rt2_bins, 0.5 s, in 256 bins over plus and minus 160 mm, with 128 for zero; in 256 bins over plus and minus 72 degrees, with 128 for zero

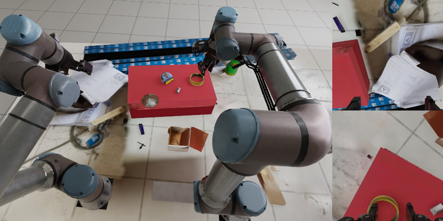R 561 -161 291, 11 5 -99, -62 79 -3, 42. L 375 387 407, 47 2 -88, -1 100 1, 88. Camera -153 -9 939, 57 4 -82, 9 -100 2

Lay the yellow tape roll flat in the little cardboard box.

0 147 151 115 126 133 137 168 128 128 128 128 128 128 0
